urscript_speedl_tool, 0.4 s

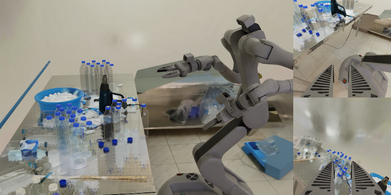R 90 505 1796, -86 7 -50, -49 -35 79, 52. L 314 696 1475, -47 71 53, 75 0 66, 45. Base. Camera 845, 0 34 94, 100 0 0

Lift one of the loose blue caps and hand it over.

speedl(in_tool([0.000, 0.000, 0.000, 0.00, 0.00, 0.00]), a=5) # right
rq_move(144) # right
speedl(in_tool([0.000, 0.000, 0.000, 0.00, 0.00, 0.00]), a=5) # left
rq_move(157) # left
set_base([0.049, -0.005, 0.000])
